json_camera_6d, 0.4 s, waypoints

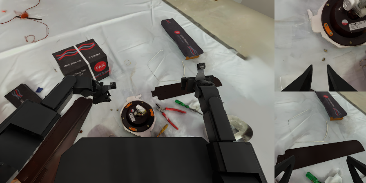R 294 -67 648, 7 -43 90, 99 -7 -11, 99. L -157 36 673, 40 35 85, 22 86 -46, 28. Base. Camera 752, 1 -50 -87
{"right": {"position": [0.294, -0.067, 0.648], "rotation": [-0.106, -0.901, -0.420, 0.992, -0.066, -0.109], "gripper": 0.099}, "left": {"position": [-0.157, 0.036, 0.673], "rotation": [0.890, -0.368, -0.271, 0.217, 0.862, -0.459], "gripper": 0.028}, "base": [0.000, 0.000, 0.000]}

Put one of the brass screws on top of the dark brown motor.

{"right": {"position": [0.294, -0.066, 0.649], "rotation": [-0.106, -0.902, -0.420, 0.992, -0.066, -0.109], "gripper": 0.099}, "left": {"position": [-0.142, 0.072, 0.715], "rotation": [0.913, -0.313, -0.263, 0.151, 0.856, -0.495], "gripper": 0.028}, "base": [0.000, 0.000, 0.000]}
